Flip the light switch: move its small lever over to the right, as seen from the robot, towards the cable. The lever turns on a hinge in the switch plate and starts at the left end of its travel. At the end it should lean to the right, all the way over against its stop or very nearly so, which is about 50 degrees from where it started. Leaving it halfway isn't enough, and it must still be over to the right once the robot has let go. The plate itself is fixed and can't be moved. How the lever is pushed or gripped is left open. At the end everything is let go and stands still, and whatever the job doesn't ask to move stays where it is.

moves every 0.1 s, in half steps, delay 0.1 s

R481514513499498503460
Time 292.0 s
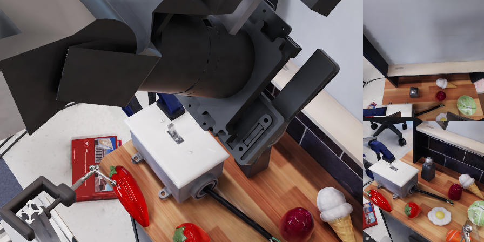C557 R517597318561568541556500417073

R461528523496496506460
R433552539492492509460
R413578544488494515462
R404598541484496520483
R406602540482498521500
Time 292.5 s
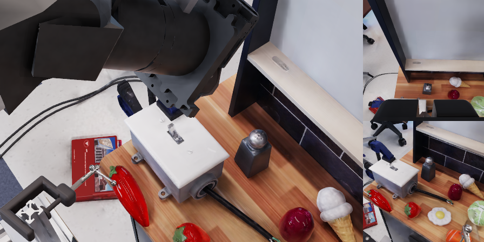C557 R506601327555570546563500423000

R416594532483502518500
R425590529482504516500
R451580517484506514500
R466570507484508510500
R485556494487508506500
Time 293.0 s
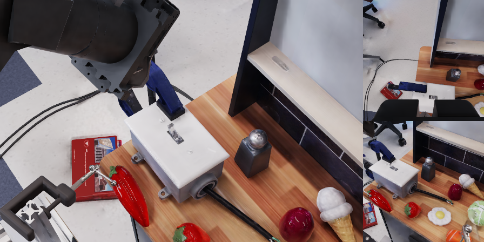C557 R490612336546576545568502427000

R494546489489508504500
R498542488489506504500
R498542488487506504500
R496542487487504506500
R496542487487504506500
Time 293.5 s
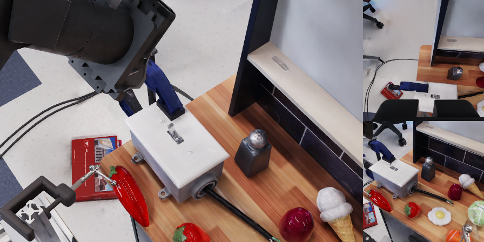C557 R490613337547576544567502425000

R494536487489502504500
R495524491492502503500
R499510496
hold
hold
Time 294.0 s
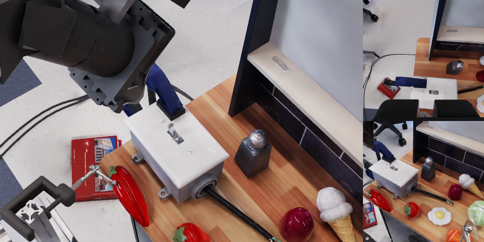C557 R489618335546579539565500424000

hold
R506518504
R511536509
R520562516
R525574523
R529566528504502499500
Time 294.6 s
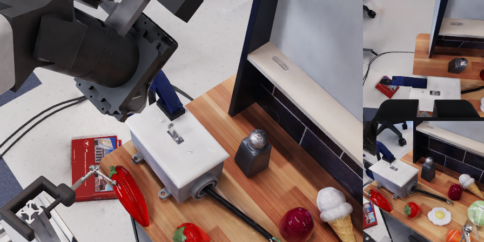C557 R489624335545581538565499424000

R529550530508500497500
R527526531511500494500
R523514526511498494500
R517506520509498495500
R513504515508498497500
